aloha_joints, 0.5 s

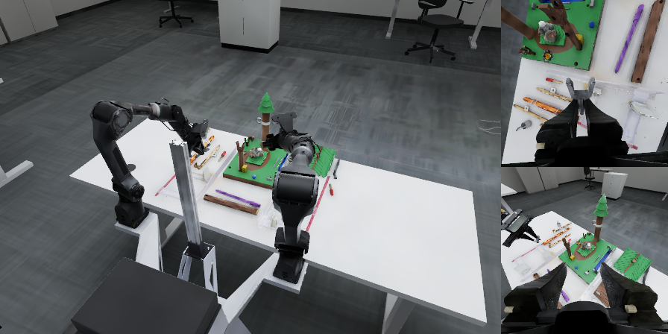R joints 10 68 -43 68 32 -80, 310 -134 281, 63 57 -52, 67 -74 0, 58. L joints -10 82 -50 -22 39 78, 313 184 146, 35 -26 -90, -92 -26 -29, 10. Camera -614 -423 926, 72 31 -62, 38 -92 -1
[-0.168, 1.440, -0.871, -0.376, 0.685, 1.356, 0.10, 0.173, 1.180, -0.751, 1.180, 0.551, -1.402, 0.58]

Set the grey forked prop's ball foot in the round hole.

[-0.119, 1.980, -1.308, -0.898, 1.032, 1.881, 0.00, 0.160, 1.179, -0.744, 1.183, 0.545, -1.419, 0.59]
